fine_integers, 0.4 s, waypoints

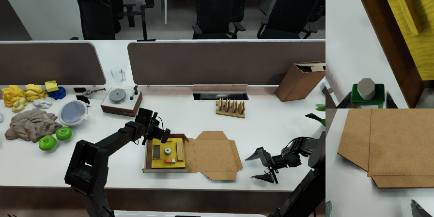R 257 -320 29, -1 84 -55, 100 1 -1, 79. L 434 141 92, 56 -26 -79, -68 40 -62, 30. Camera -66 76 819, 66 3 -75, 2 -100 -2
25653,-32010,2853,-16118,-16218,-8674,7930,43388,14147,9206,-13456,22943,-7562,2971

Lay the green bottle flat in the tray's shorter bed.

25642,-32001,2837,-16118,-16215,-8673,8041,38240,13800,8953,-8038,25227,-4148,55
